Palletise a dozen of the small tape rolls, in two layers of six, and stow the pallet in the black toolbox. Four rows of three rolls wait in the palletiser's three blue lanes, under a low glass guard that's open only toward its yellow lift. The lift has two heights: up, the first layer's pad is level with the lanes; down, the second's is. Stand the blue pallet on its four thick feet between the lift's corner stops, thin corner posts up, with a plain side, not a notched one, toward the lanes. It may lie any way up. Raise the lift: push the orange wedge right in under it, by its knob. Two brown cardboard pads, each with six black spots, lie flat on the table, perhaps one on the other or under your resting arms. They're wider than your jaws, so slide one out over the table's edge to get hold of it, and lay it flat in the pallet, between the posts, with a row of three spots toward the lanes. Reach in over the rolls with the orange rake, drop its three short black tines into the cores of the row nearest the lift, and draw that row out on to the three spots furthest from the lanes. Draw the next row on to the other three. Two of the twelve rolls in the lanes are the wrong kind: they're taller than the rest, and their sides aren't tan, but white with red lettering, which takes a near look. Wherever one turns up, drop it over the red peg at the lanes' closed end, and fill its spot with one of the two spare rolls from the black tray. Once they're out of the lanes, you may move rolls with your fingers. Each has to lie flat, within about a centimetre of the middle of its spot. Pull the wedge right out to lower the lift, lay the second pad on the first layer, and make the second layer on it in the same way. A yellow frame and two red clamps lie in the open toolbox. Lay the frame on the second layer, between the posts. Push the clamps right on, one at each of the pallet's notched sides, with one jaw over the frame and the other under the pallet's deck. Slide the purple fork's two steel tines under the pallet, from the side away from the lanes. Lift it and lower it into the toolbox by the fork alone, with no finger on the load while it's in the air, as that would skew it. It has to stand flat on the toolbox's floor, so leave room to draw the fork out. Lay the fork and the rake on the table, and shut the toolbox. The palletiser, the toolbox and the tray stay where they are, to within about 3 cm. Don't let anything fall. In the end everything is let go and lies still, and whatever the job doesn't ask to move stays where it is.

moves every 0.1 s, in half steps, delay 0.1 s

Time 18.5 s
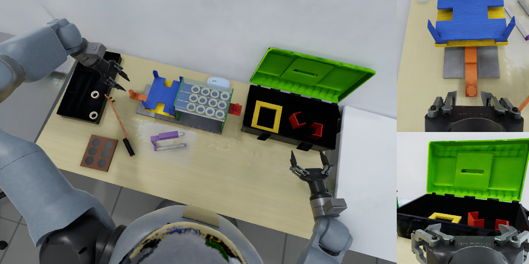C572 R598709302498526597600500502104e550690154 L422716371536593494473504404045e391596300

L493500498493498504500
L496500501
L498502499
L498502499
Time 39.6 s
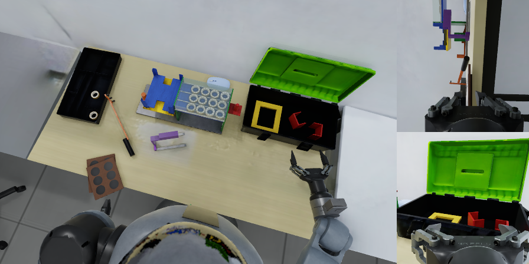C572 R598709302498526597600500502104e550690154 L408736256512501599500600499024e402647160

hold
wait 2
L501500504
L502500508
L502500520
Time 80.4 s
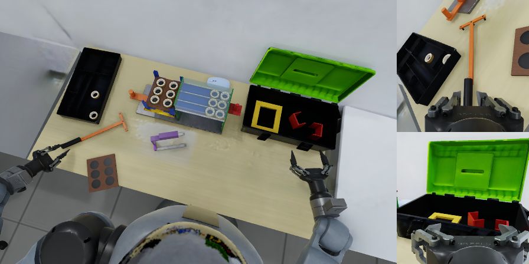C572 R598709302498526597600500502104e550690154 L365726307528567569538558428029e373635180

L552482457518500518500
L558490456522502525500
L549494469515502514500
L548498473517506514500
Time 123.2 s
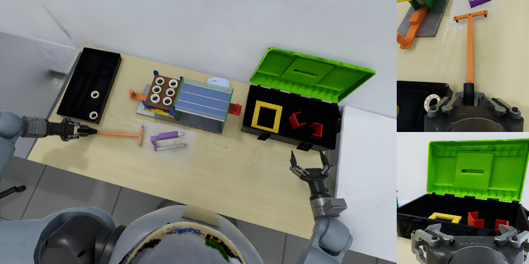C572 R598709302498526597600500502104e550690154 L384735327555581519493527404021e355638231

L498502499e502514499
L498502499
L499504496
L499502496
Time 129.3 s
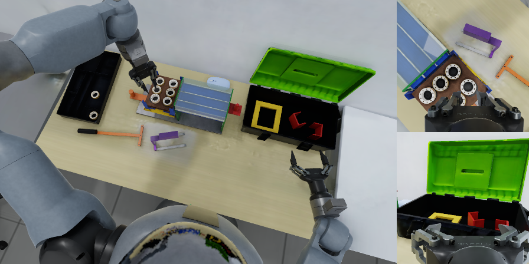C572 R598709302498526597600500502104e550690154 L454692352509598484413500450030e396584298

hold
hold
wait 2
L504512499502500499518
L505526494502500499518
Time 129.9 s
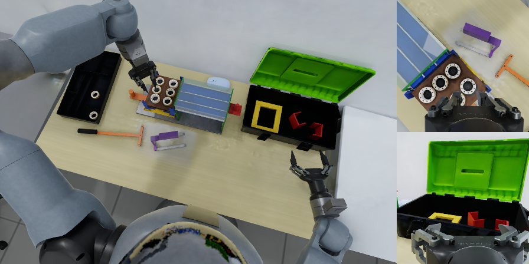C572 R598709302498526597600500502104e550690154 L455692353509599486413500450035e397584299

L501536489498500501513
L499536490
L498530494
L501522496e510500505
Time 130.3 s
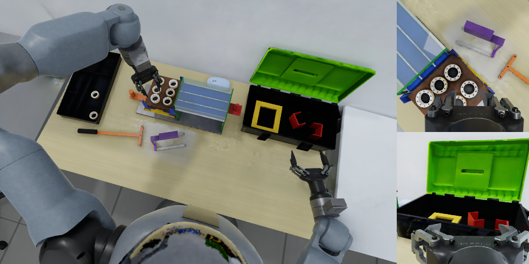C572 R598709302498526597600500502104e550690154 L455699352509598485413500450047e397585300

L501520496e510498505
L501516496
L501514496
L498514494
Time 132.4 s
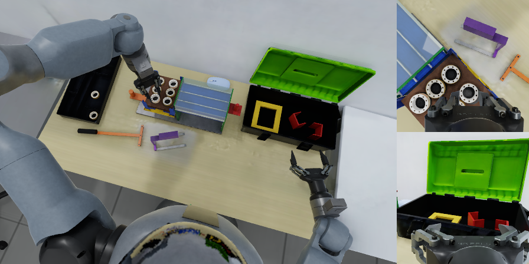C572 R598709302498526597600500502104e550690154 L455704351509598485413500450034e399586301

L510456497
L520412496500498500490
L560404499504490499490
L589424492502484499490
L587454484500488500490
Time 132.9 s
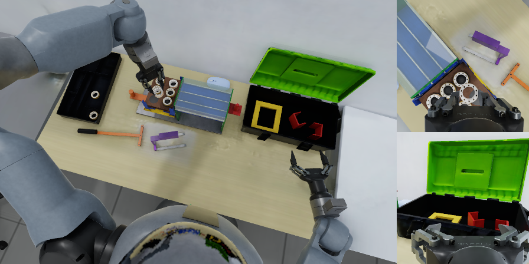C572 R598709302498526597600500502104e550690154 L463690350510598485417500444034e401580299

L572472491502490499490
L566480489500488500490
L548486492500492500490
L550492493500492500490e537484506
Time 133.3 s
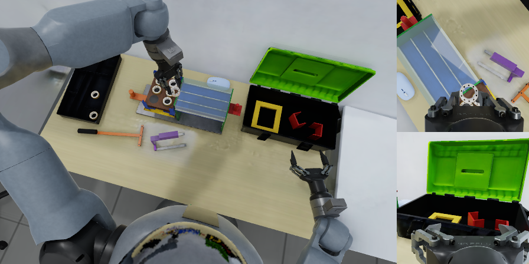C572 R598709302498526597600500502104e550690154 L478684347510599486422500438034e409576301

L562496492500488500490e547484509
L571496491500488500490
L548496494500492500490
L550498493500492500490
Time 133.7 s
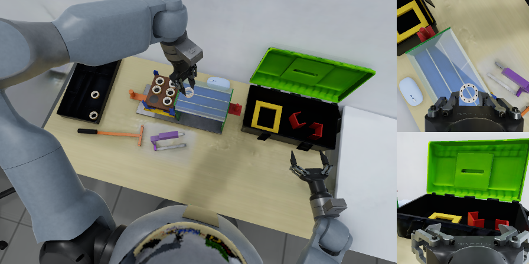C572 R598709302498526597600500502104e550690154 L490683346511599487427499431034e418574303

L564498491499488498490
L574498488500488500490
L548500494500492500490
L550498493499492498490
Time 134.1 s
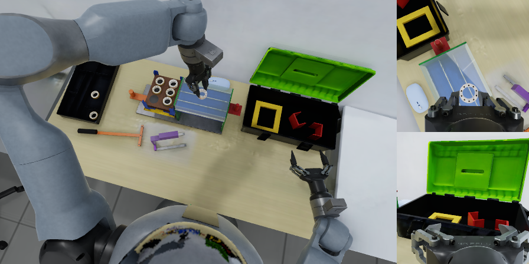C572 R598709302498526597600500502104e550690154 L502683344512599488433499426034e426573305

L560500492500488500490
L576498488502488499490
L552498493500492500490
L550498493499492498490e525518513
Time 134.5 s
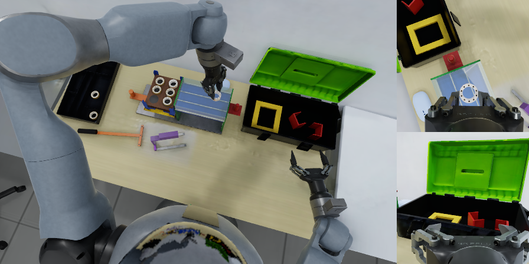C572 R598709302498526597600500502104e550690154 L515683342513599490439500421034e434574306

L563498494499488498490e530522516
L567500488499490498490
L552498493500492500490
L534510496500494500490
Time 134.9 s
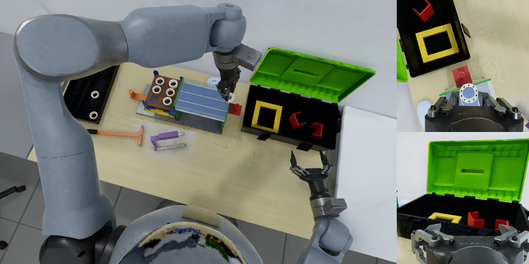C572 R598709302498526597600500502104e550690154 L526683341514599490445500416034e440577308

L526520496
L518524497500496500490
L516518497
L513512496
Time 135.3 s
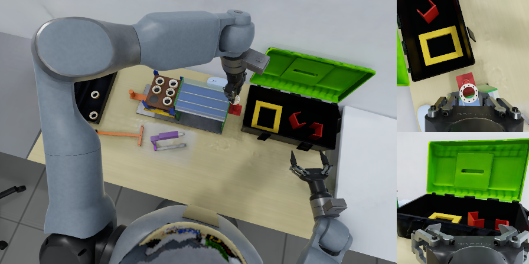C572 R598709302498526597600500502104e550690154 L531687340514599491448500415034e445579310

L511510497498498499490
L511508497
L510508499
L510508497500498500490
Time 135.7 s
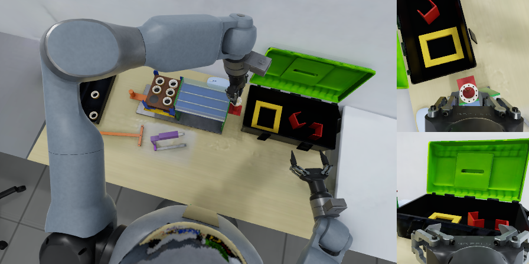C572 R598709302498526597600500502104e550690154 L533689340515598491449500414034e447580310

L510508497
L508504498
L504500499
hold
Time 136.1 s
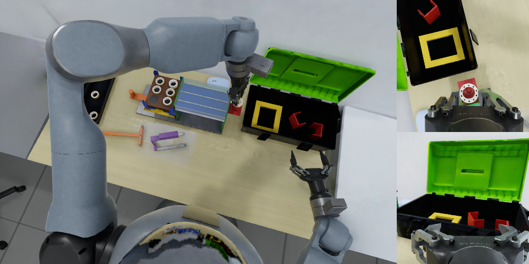C572 R598709302498526597600500502104e550690154 L534691340514599491449500414034e448581311

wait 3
L501508498
L501516498
L499516496
L499512498
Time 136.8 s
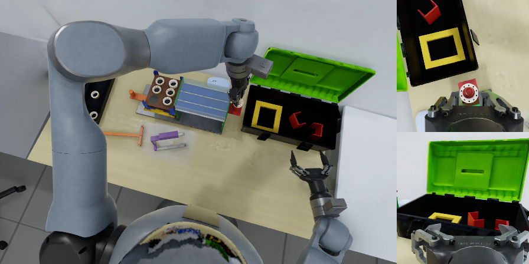C572 R598709302498526597600500502104e550690154 L535692340515598491450500414034e448582311

L498512501
L498514501
L498514501
L498514501
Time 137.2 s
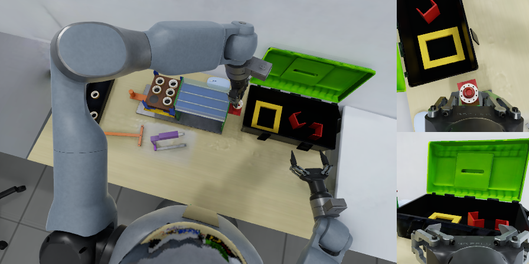C572 R598709302498526597600500502104e550690154 L535694340515598491450500414034e448583312

L498512501
L499508498
L499504498
hold
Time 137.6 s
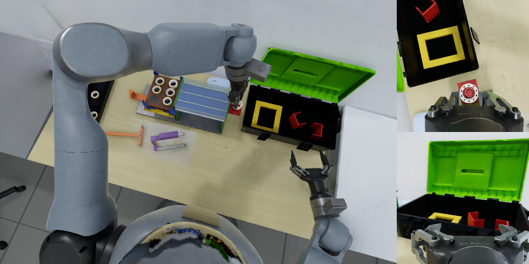C572 R598709302498526597600500502104e550690154 L535696340515598491450500414034e448584312

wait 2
L498502501500500500514
L498502501500500500514
L498500501500500500512
hold
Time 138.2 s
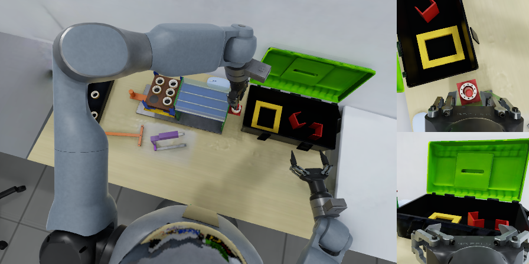C572 R598709302498526597600500502104e550690154 L535696339515598491450500414045e448584312

hold
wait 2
L495472504
L492444507
L471428521502504499500
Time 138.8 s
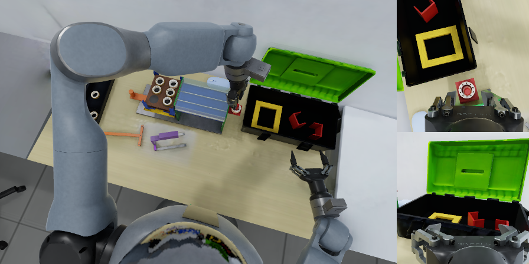C572 R598709302498526597600500502104e550690154 L534693339514599490449499414047e447583311

L448428530502510499500
L434462537502512499500
L437496533500514500500
L435512528498516501500e455520509
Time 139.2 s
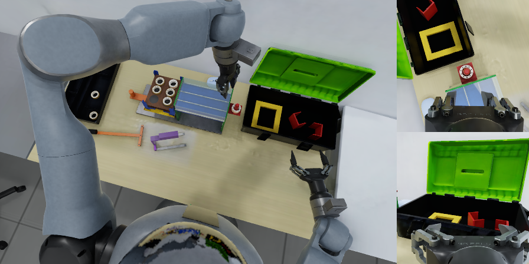C572 R598709302498526597600500502104e550690154 L523683345514599490443500418047e440578309

L456508519500510500500e463520509
L458508519499508498500
L450508521499514498500
L434512530498514501500
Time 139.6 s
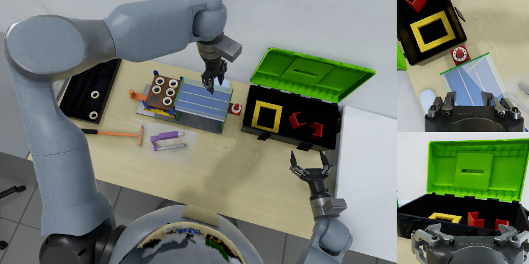C572 R598709302498526597600500502104e550690154 L512685350513599489435500424047e432580310

L454508520498510501500
L454506522500508500500
L445508527500514500500
L433512533500514500500
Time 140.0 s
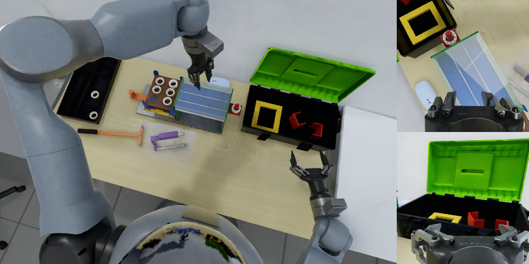C572 R598709302498526597600500502104e550690154 L501687355512598488428500431047e427582310

L454508522500508500500
L454508522500508500500e493498496
L445510525500514500500e491498498
L437508533501512502500
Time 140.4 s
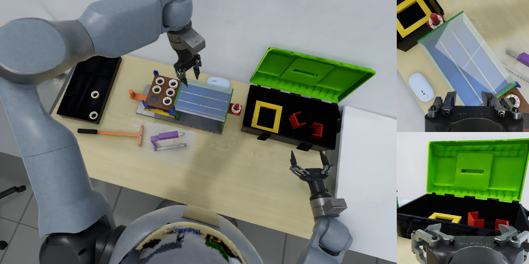C572 R598709302498526597600500502104e550690154 L490689360511598486421500438047e423583310

L456504526500508500500
L462506520500508500500
L463506517500508500500
L465506517500506500500
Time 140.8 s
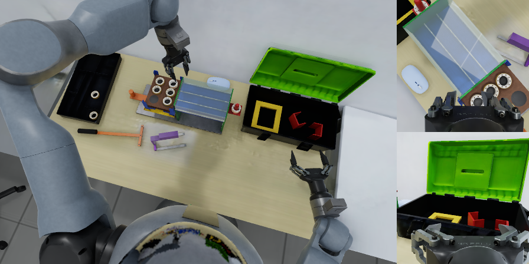C572 R598709302498526597600500502104e550690154 L481690365510598486417500445047e420585310

L472504512500506500500e506492498
L478504511e510490497
L483498513501502502500
L488498510500502500500
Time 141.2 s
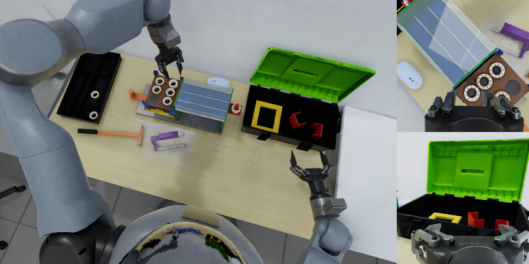C572 R598709302498526597600500502104e550690154 L475691367509598485415500448047e420584310

L492500507500504500500
L489504505
L487502506
L487502506500502500500e504494499
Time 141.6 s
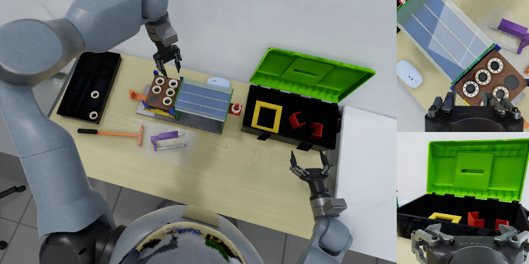C572 R598709302498526597600500502104e550690154 L473691368509598485414500450047e420585310

L491502505e506492498
L497498503
L502496501
L502496501
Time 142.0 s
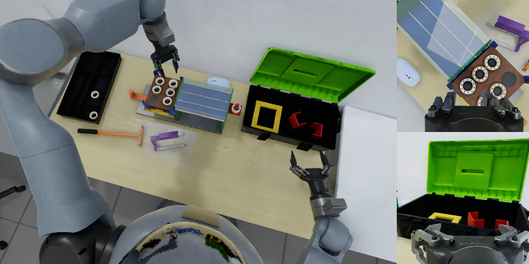C572 R598709302498526597600500502104e550690154 L471692369508598485413499450047e420584310

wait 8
L501514498
L504528493
L503538489
L501538489
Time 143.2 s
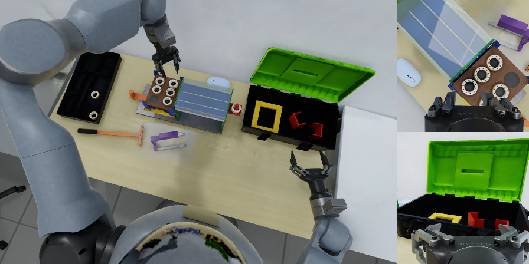C572 R598709302498526597600500502104e550690154 L472695368509598485413500450047e421585310

L500532494
L500526494
L501522496
L501518496
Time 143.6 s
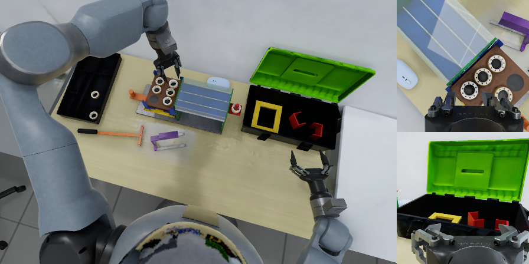C572 R598709302498526597600500502104e550690154 L473700368509598485413500450047e421587311

L499516496
L499516496
L501518496
L501516496
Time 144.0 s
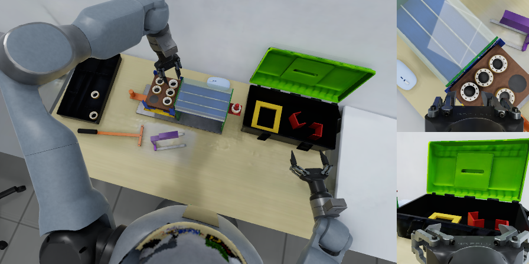C572 R598709302498526597600500502104e550690154 L473702367509598485413500450047e421588311

L499512496
L499506498
L499504498
L499504498
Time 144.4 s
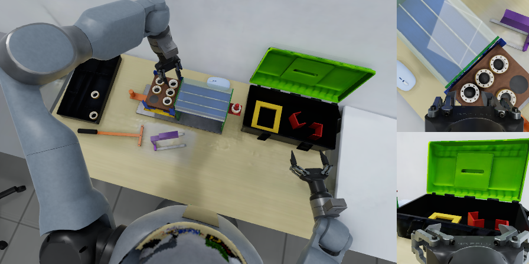C572 R598709302498526597600500502104e550690154 L473704367509598485413500450047e421588312

L499504498
L499504498
L499504498
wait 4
L498500501500500500460
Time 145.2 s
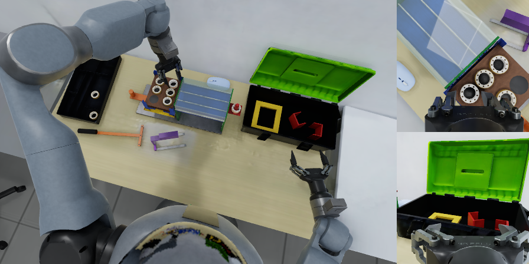C572 R598709302498526597600500502104e550690154 L473704367508598485413500450047e422588312

L498500501500500500460
L500500500500500500465
L500500500500500500468
L500500500500500500468
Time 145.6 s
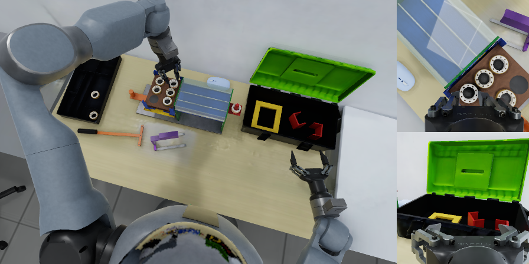C572 R598709302498526597600500502104e550690154 L473704367508598485413500450034e422588312

L500500500500500500468
L502480506
L503460511
L515420514502498499490
L522392512
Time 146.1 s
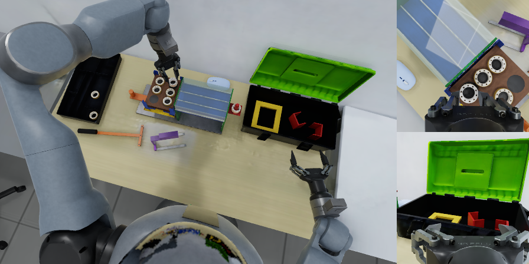C572 R598709302498526597600500502104e550690154 L473699367508598484413499450034e422587311

L544416499504492499490
L558454485502486499490
L563472467499488498490
L540478480500492500490
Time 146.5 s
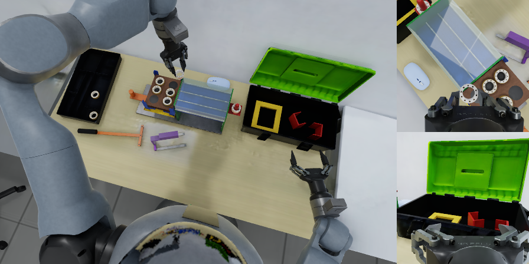C572 R598709302498526597600500502104e550690154 L482685366509599485418499443034e425580309

L542488479500492500490
L557494473500488500490
L569492467501486498490e535476492
L548494477501492498490e527480492
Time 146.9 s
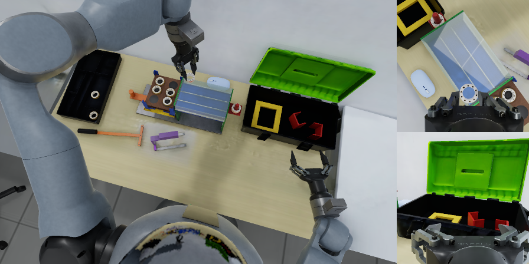C572 R598709302498526597600500502104e550690154 L493684360511598486423500436034e429577308

L539496478501492502490
L555498473500486500490
L569496465500486500490
L545496476500490500490
